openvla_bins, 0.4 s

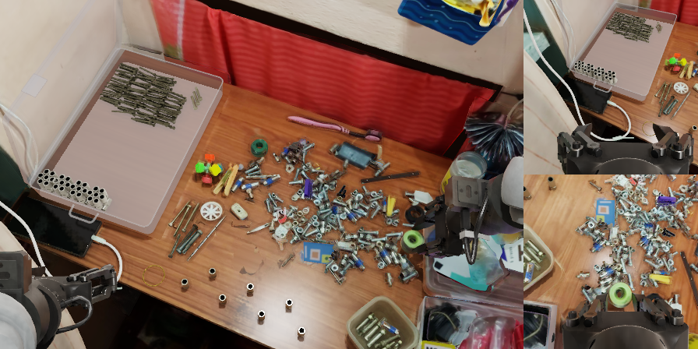R 260 109 918, -24 33 91, 7 -93 35, 36. L -255 129 752, -5 -10 99, 100 -3 5, 89. Camera 914, 0 -49 -87

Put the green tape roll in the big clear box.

80 94 98 128 128 129 0 128 128 128 128 128 128 255
